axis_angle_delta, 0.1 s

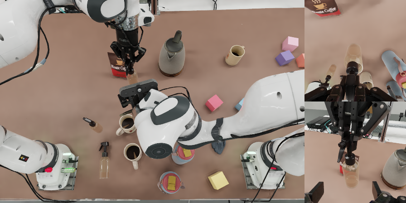R 246 85 345, 80 25 -55, 30 -96 0, 86. L 324 111 382, -26 8 -96, -28 -96 0, 15. Camera -89 8 1036, 36 2 -93, -1 -100 -2

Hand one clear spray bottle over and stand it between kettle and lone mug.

right position: 0.0 0.0 0.0
left position: 0.7 0.2 0.3; rotation: 0.52 0.21 0.82 0.2; gripper: 0.0
